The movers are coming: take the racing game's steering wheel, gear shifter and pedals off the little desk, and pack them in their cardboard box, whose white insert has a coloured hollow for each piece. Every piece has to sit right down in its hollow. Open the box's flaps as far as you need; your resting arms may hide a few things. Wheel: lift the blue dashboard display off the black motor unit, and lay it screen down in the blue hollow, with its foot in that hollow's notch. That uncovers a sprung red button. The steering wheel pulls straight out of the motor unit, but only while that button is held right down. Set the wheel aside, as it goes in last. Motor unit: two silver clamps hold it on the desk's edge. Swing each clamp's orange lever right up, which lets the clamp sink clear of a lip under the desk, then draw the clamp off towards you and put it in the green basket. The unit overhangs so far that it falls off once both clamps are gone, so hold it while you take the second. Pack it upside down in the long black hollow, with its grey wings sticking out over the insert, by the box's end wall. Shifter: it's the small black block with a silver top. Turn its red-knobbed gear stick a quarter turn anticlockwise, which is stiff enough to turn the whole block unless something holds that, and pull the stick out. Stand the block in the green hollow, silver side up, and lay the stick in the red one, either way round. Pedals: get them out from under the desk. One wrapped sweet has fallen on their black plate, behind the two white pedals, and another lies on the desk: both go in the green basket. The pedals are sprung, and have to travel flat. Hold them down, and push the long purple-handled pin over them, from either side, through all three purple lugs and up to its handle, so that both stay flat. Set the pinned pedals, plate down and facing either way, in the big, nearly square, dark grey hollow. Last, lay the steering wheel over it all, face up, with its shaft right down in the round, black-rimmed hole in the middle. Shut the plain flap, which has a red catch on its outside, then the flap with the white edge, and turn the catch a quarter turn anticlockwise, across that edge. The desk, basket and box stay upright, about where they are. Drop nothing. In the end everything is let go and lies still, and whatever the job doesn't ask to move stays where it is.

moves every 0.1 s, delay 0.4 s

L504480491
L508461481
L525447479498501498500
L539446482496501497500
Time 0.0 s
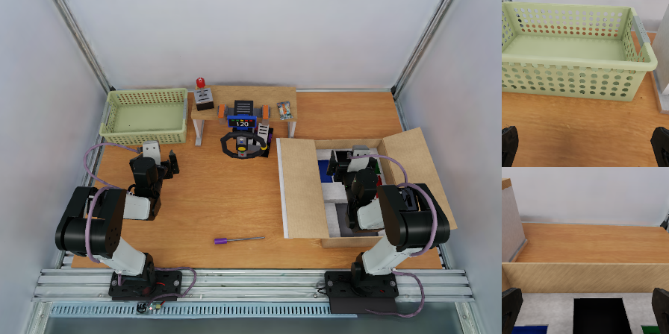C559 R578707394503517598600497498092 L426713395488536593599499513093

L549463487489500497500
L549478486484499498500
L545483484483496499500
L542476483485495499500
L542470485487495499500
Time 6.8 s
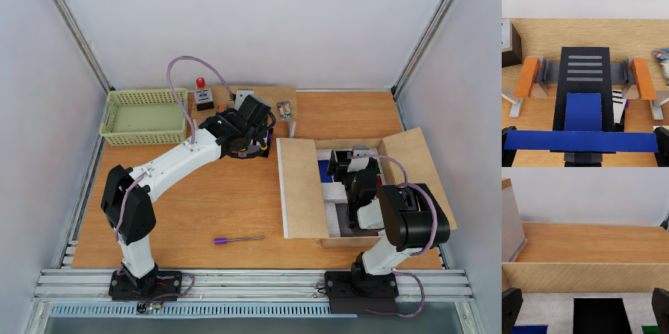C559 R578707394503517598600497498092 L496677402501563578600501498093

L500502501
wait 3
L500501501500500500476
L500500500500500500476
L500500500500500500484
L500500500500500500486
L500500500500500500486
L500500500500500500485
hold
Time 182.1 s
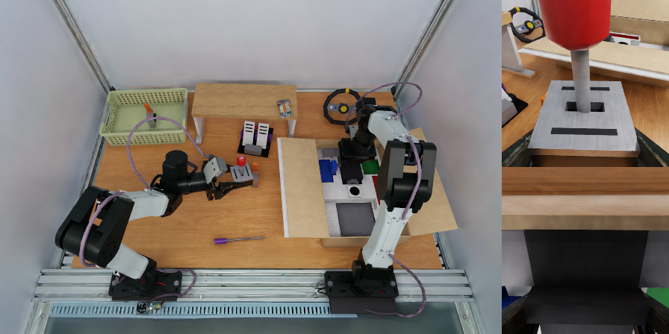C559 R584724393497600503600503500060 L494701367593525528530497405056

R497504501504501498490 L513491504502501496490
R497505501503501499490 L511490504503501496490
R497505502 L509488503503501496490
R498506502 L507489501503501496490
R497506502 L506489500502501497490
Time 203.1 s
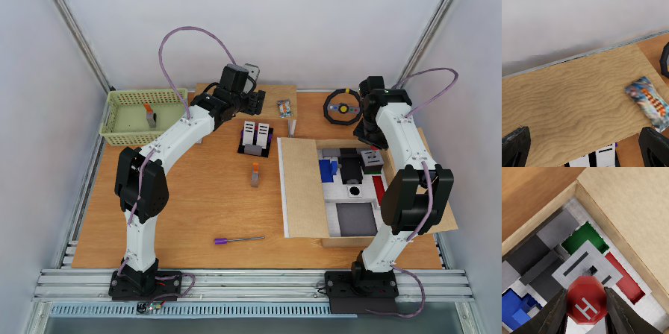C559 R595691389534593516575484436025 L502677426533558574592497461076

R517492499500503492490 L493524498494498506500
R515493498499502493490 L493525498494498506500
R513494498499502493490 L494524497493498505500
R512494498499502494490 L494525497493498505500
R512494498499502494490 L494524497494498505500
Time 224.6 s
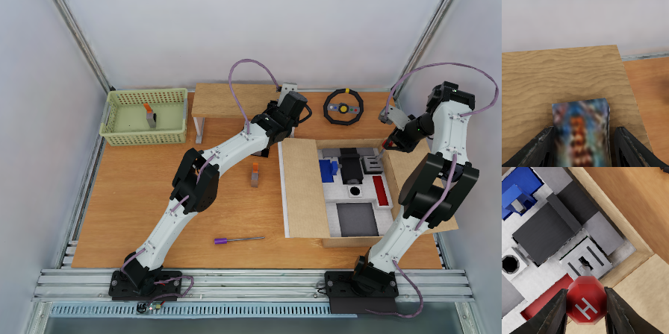C559 R605694391470593521565503576026 L529696432510550586599502487043

R497495501 L459484498499494497490
R497495501 L461488499499495496490
R498495501 L464488498499496496490
R498495501 L456487494498495496490
R498495501 L467481496500497495490
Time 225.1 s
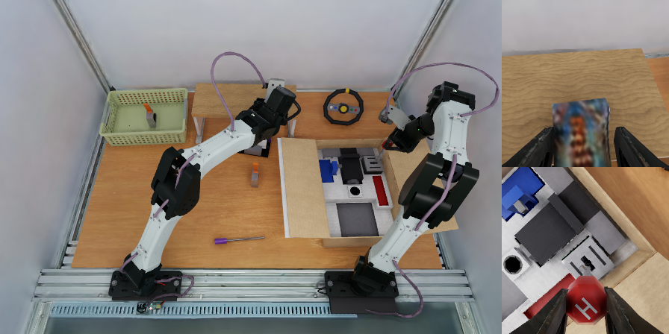C559 R605694391470593521566504575026 L513687426505552585600503492043

R497495501 L464478498500496494490
R497495501 L463482497500497494490
R498496501 L458488495498496495490
R498496501 L466490496498497495490
R498497501 L466487498499497495490
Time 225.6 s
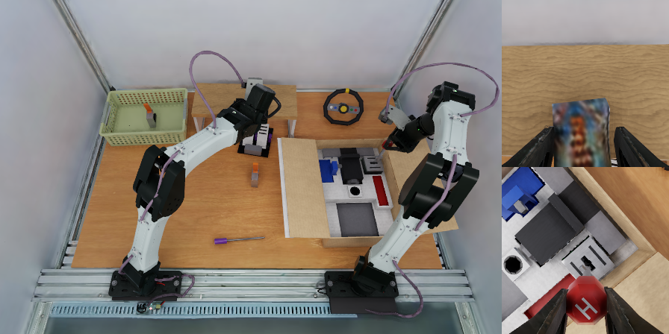C559 R605694391470593521566504575026 L499686426499555584600503499043

R498497501 L465490496498498495490
R498497501 L459494494497497496490
R498497502 L466493495498498496490
R498497502 L465492496498497497490
R498497501 L466495496498498497490
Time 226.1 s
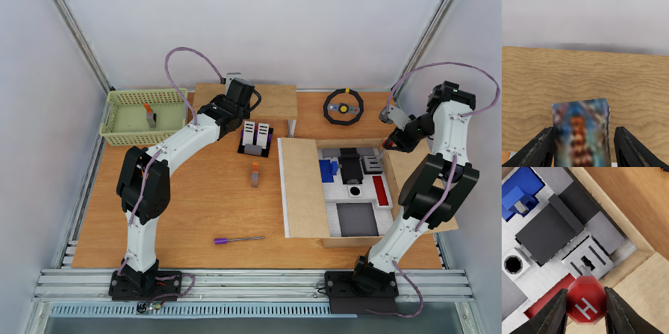C559 R605693390470593522566503575026 L485685427495557582600501506043

R498497501 L459498496497497497490
R498498501 L466498495497498498490
R498498501 L465497497497498498490
R498498501 L467497497497499498490
R498498501 L461500497496499498490
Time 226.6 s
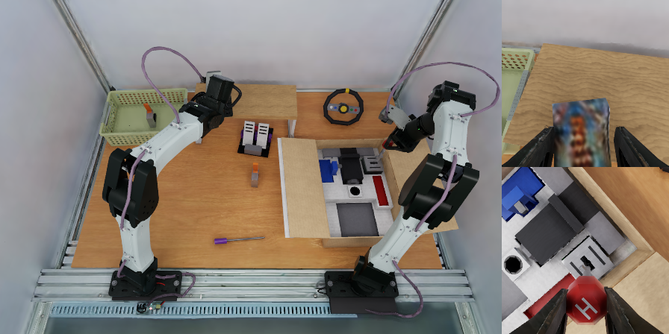C559 R605693391471593522566503575026 L470685427490559580599499513043

R498498501 L468500495496500499490
R498498501 L466501497496499499490
R498498501 L467502497496500499490
R499499501 L462504498496499499490
L470503497496500499490
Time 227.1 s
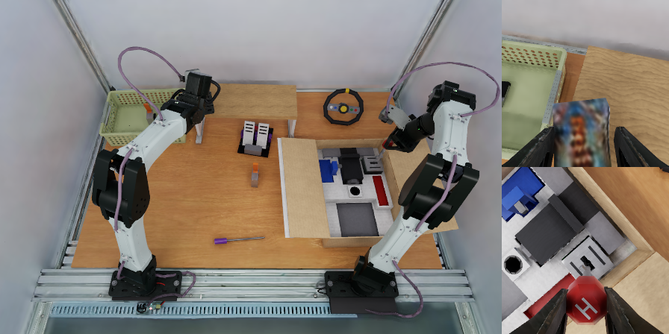C559 R605693391470593522566503575026 L454686430485562577598498521043

L468504498496500499490
L470506500496500499490
L464508502496499498490
L472507502496500499490
L470511504496500499490
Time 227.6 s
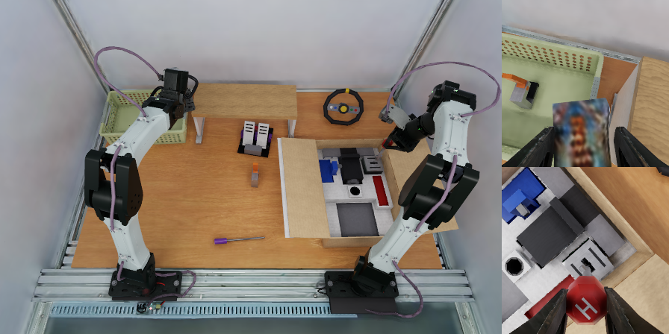C559 R604692391470593523566503575026 L439687431480564574596498528043

L472514507495500499490
L466516511495500498490
L474513510495500498490
L471513509496500499490
L472513510496500499490
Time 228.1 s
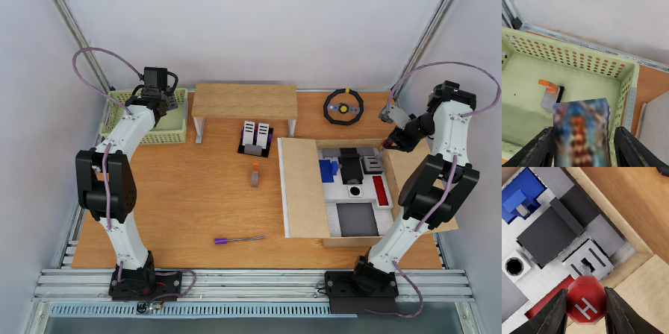C559 R604692391470593523566503575026 L427689432477566571595498532043

L467514513496500498490
L475512511496500498490
L471514509495499498490
L472515509495500498490
L467516513495499498490
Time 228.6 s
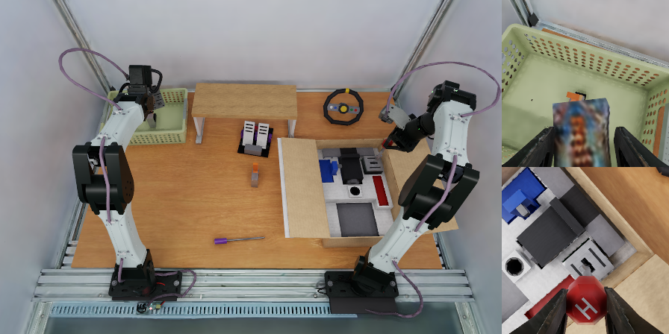C559 R604692391470593523566503575026 L413693437474569568593498538043

L475515509496500498490
L472518508495499498490
L472518508495500498490
L468517514495499498490
L470529511495499498490
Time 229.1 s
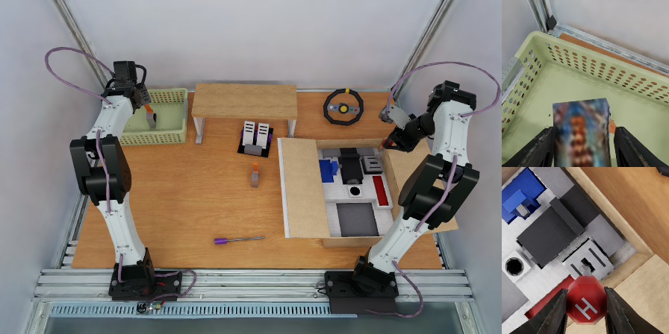C559 R604692391470593523566503575026 L399698442470571564590499544043

L474540506495500498490
L488537501495502498490
L497537502497503498490
L503536503499504499490
L504538503500503499490
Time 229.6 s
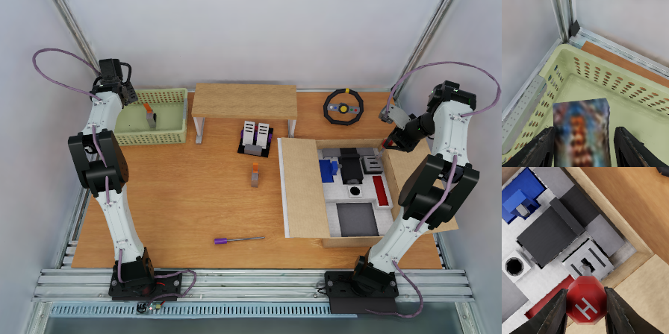C559 R604692391470593523566503575026 L386705446466573559587500549042

L504532502500503499490
L503529503501503499490
L503523503501503499490
L503521504502503499490
L504521503501503499490
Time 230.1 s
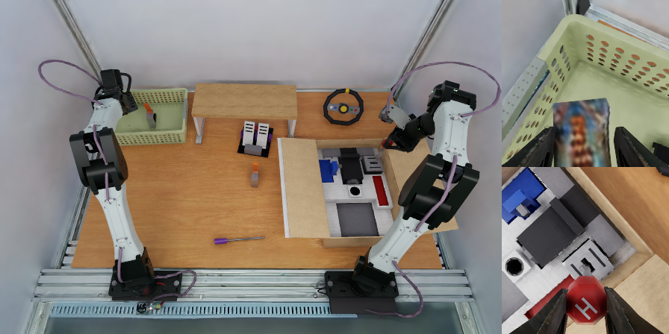C559 R604692391470593523566503575026 L385717445467576556587501549042

L504522502500503499490
L504521501500503499490
L504520501500503498490
L504520500499503498490
L504519500499503498490
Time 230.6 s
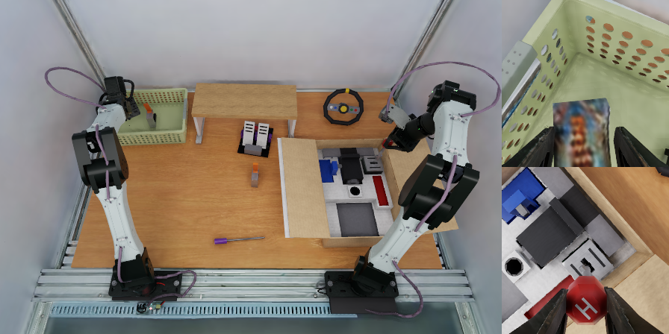C559 R604692391470593523566503575026 L384722446467575558587501549042

L504517500499503498490
L505514499499503499490
L505512499499503499490
L504512499499503499490
L504511499499503498490
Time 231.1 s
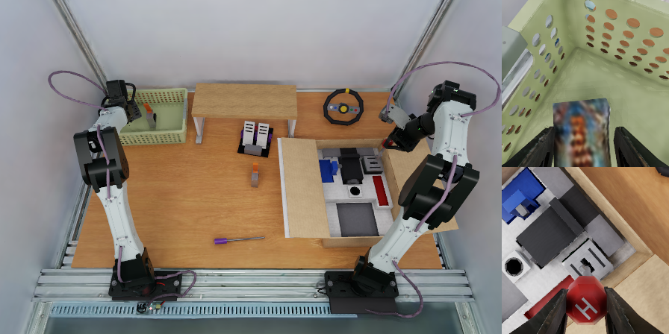C559 R604692391470593523566503575026 L384725446467575558587501549042

L504511499499503499490
L505511499499503498490
L504511499499503498490
L505511499499503498490
L505511498499503498490
L504511498499503498490
L504511498499503498490
L504510499499503499490
L504510499499503499490
L504510499499503499490
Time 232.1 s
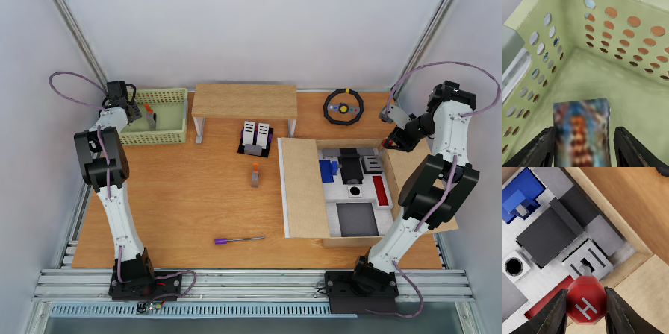C559 R604692391470593523566503575026 L384726446467574558587500549042

R499496495498506498490 L504510499499503499514
R499492490497511496490 L504510498499503499514
R498495483495519493490 L504509498499503498513
R497499477493523490490 L503507499
R497504474491526489490 L502489500
R501507477491528488490 L502474500
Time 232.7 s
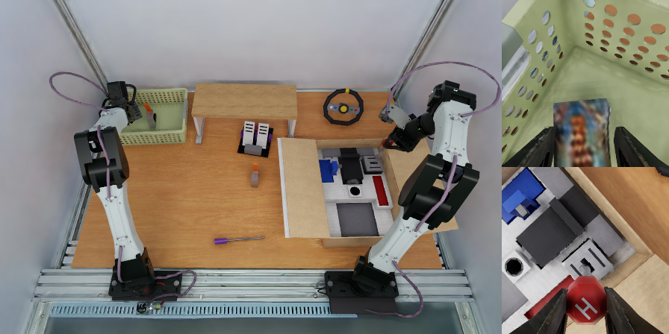C559 R604692391470593523567503574026 L385726446467574558587500549054

R504509484493523490490 L501472500
R506510485493522490490 L501457500
R506508486494520490490 L502445499
R505508484494521490490 L502435497
R504505487495516492490 L502439497
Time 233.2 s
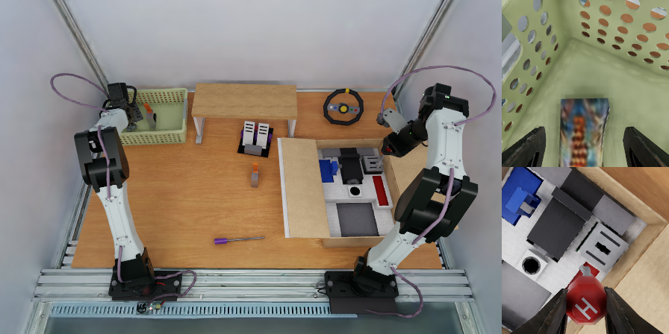C559 R601692383485597521583501555026 L385727446469576557588500547055

R504505486495517491490 L505434495
R504506485495518490490 L507434492
R503508482494519490490 L509434490
R503507481494520490490 L520440484502503501500
R505506481495521489490 L531448477503504502500
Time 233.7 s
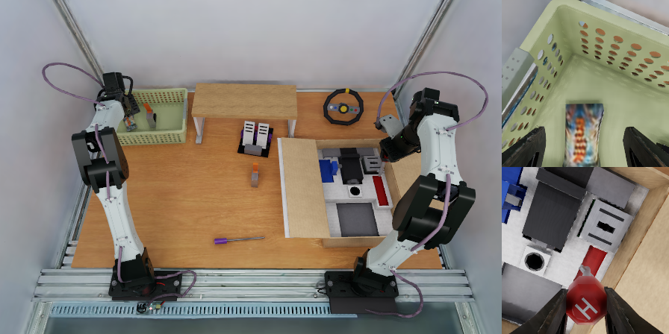C559 R602693379495598517592498539026 L385715446469576557588500547055

R505507480494521489490 L541458471502506502500
R505506483495517491490 L535468478502505502500
R506506485494516491490 L532471482504504502500
R506508483492516491490 L529474481504503503500
R505510481490517490490 L533475476504504503500
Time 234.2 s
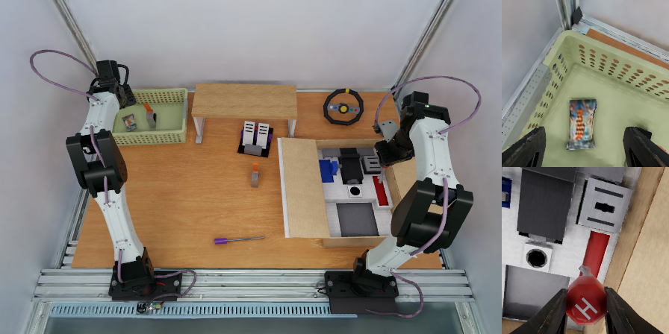C559 R600696374505599511597493522026 L392702441471576558589501545055

R504511481490513491490 L525470483506503503500
R506517485486511493490 L530466485508503503500
R509523489483509494490 L530467484508503503500
R510529493479507494490 L534472477507503503500
R509521495483505494490 L527475482506502502500
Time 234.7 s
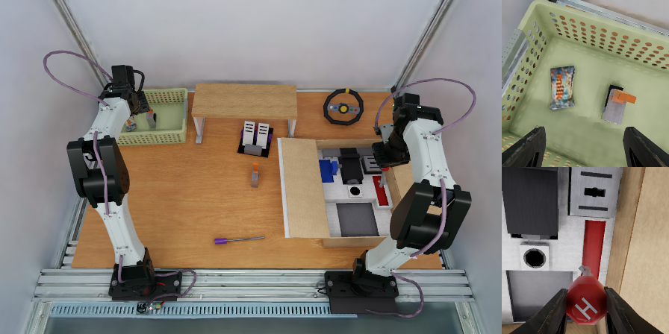C559 R600696372513599507599487506026 L405700433474577558593503537055

R508508495490503494490 L528474483507502501500
R506499493494502494490 L527475483508501501500
R506496494496502494490 L533479477507502501500
R506496494496502494490 L527479481506501500500
R506497494496501495490 L529478482507501500484
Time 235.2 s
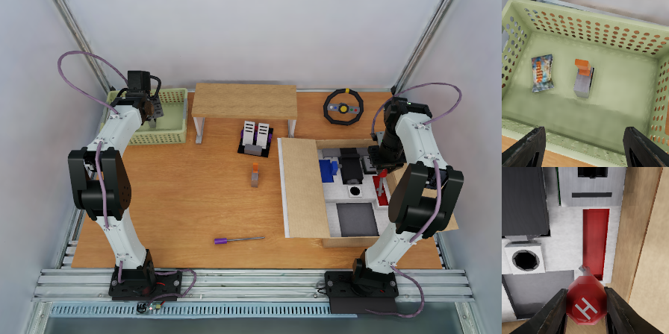C559 R601705372513599490599487502026 L418694427477574563595505530055

R505498494496501495490 L528480482508501500484
R505498494496501495490 L532485476507501501489
R505498494496501495490 L525484481506500500500
R505498494496501495490 L527482483508501499500
R505498494496501495490 L526484482508500499500
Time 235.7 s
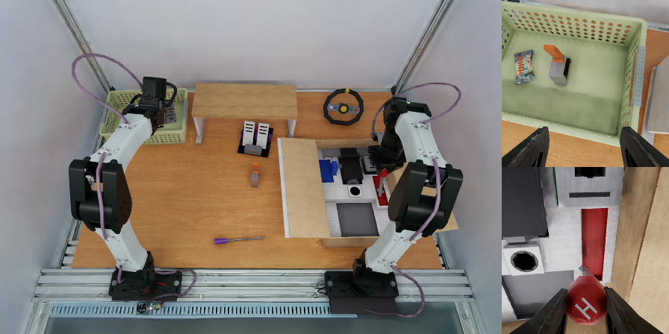C559 R601704372514599490599486501026 L430692420479572566597505525040

R505498494496501495490 L531489476507501500500
R505498495497501495490 L526487481507500499500
R504499496497500497490 L527488482507501499500
R503501498 L525489482508500499500
R502501499 L529492478508500499500
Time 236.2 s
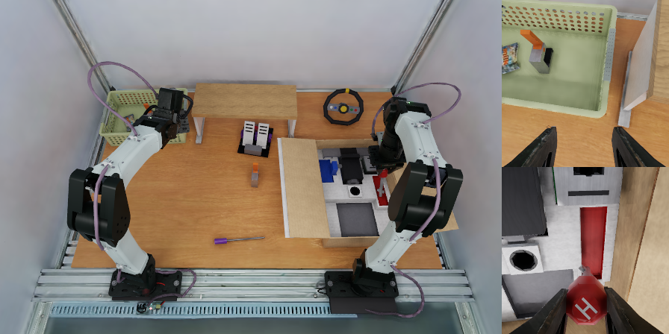C559 R602704371515598489599485501026 L443692411482570570598506518040

R501502499 L524491482507500498500
R501502499 L525491483507500498500
R501502499 L524493483508499498500
R501502499 L529496479508500498500
R501502499 L524495482507500498500
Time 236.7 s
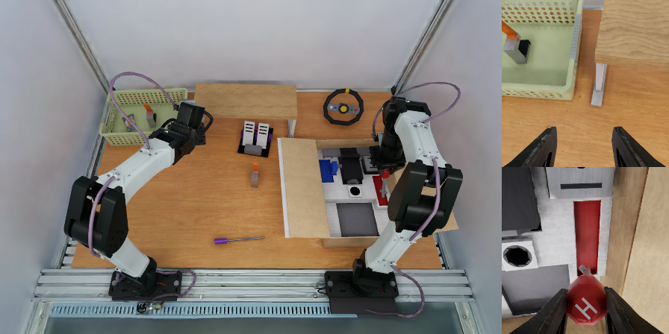C559 R602703371517598488598483501026 L457694403488567573599507511040

R501502500 L523494483507500497500
R501502499 L523494484508499496500
R501502500 L528498480508500497500
L524496483507500497500
L523498484507500496500
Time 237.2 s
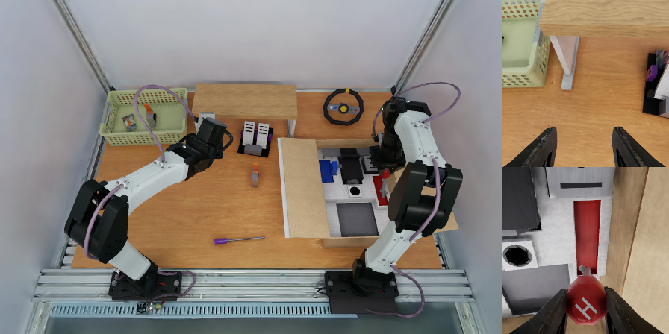C559 R602703371517598487598483501026 L469696397492565576600507505040

L523501485508499496500
L528506481508500497500
L523504485506500497500
L524506486506500497500
L522510486505499498500
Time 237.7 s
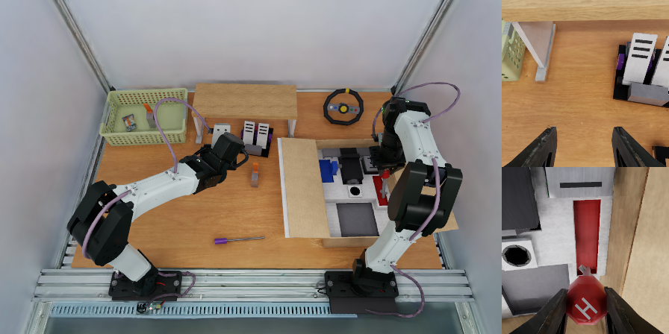C559 R602703371517598487598483501026 L479698390497561580600505500040

L526513483505499498500
L523512484504500498500
L518509488505499498500
L512506492505498498500
L512505493505498498500
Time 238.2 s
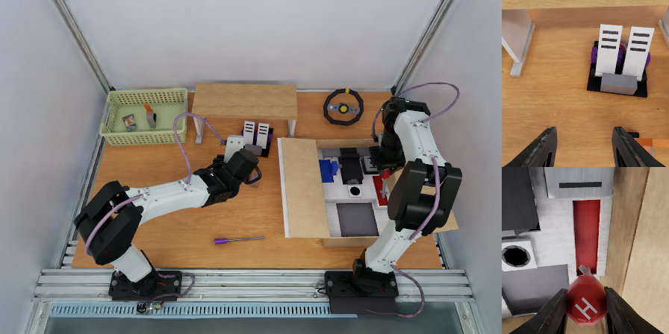C559 R602704371518598487598482501026 L492702382504556582600503494040

L511505492504498498500
L509505492503498498500
L505503494503498498500
L504503495503497499500
L503503496502498499500
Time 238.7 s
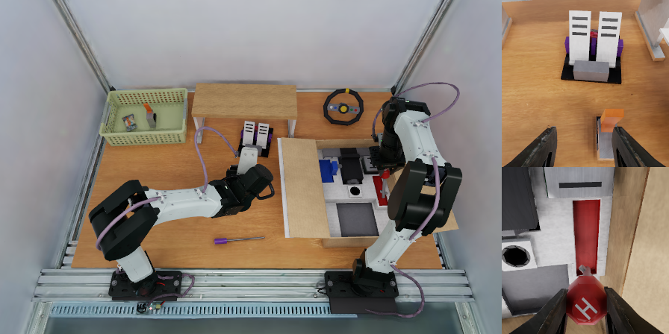C559 R602704371518598487598482501026 L500706378508554584599502490040

L503504496502498500500
L504503496502498499500
L502502497502497499500
L500501498502497499500
L498499499502497500500
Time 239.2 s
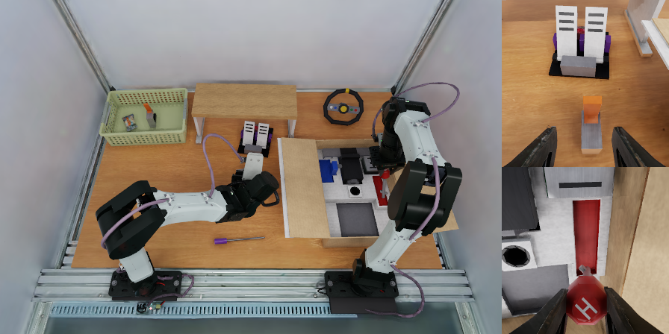C559 R602704371518598487598482501026 L504707376509553584599501488040

L497498500502497500500
L497498500502497500500
L497498500502497500500
L497498500502497500500
L497499500501497500500
